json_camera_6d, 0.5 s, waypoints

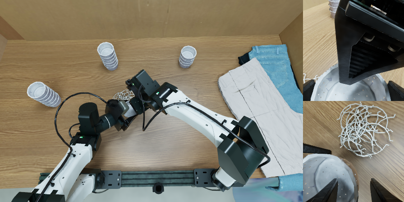R -63 11 711, -44 14 88, 72 -53 45, 35. L -89 33 698, 73 -39 56, 61 74 -28, 77. Camera 801, 1 -33 -94
{"right": {"position": [-0.063, 0.011, 0.711], "rotation": [-0.529, -0.839, -0.133, 0.723, -0.527, 0.447], "gripper": 0.035}, "left": {"position": [-0.089, 0.033, 0.698], "rotation": [0.307, -0.543, -0.782, 0.611, 0.742, -0.276], "gripper": 0.077}}

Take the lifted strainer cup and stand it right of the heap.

{"right": {"position": [-0.063, 0.011, 0.712], "rotation": [-0.527, -0.840, -0.133, 0.725, -0.525, 0.446], "gripper": 0.000}, "left": {"position": [-0.089, 0.033, 0.698], "rotation": [0.308, -0.542, -0.782, 0.609, 0.744, -0.275], "gripper": 0.060}}
